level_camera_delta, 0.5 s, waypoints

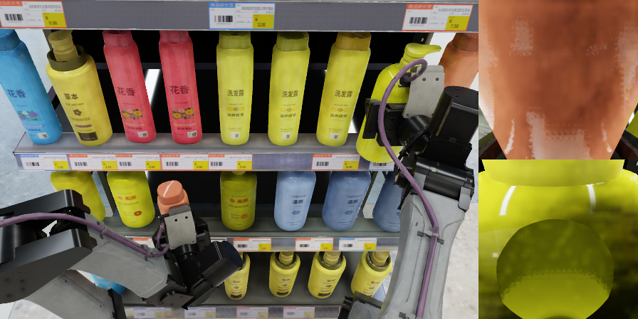R 279 420 546, -4 19 98, 100 1 4, 82. L -125 686 475, -27 18 95, 96 -5 28, 59. Camera 810, 1 72 69, 100 -1 0

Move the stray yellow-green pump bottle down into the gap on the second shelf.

R489486432503493494460 L488478486504493516460
